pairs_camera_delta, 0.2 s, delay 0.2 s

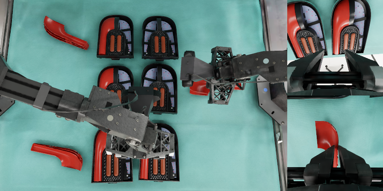R 197 -45 753, -7 7 100, 8 -99 7, 6. L -5 142 647, 3 39 92, 100 2 -4, 45. Camera 791, 1 -23 -97

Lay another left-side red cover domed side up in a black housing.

R: position x=-51 y=-29 z=-53 rotation rx=-14.8 ry=-15.5 rz=+27.8 grip=-6 | L: position x=-42 y=-74 z=-29 rotation rx=-0.1 ry=+31.9 rz=-10.9 grip=+1
